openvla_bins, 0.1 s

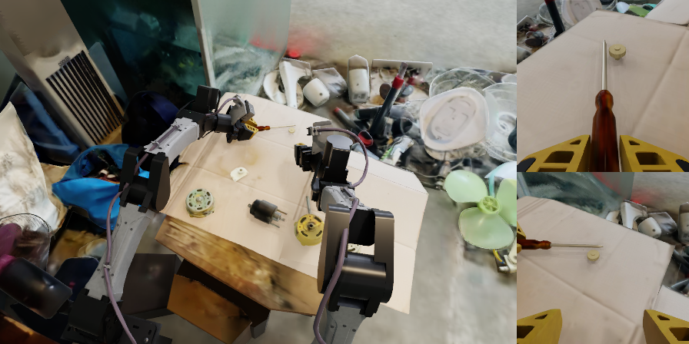R 148 -75 873, -14 -53 83, 99 -13 8, 51. L -14 -142 1000, 89 7 45, 18 86 -48, 17. Camera 811, 0 -53 -85

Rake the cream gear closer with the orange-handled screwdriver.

128 128 128 128 128 128 137 128 125 125 129 132 126 34
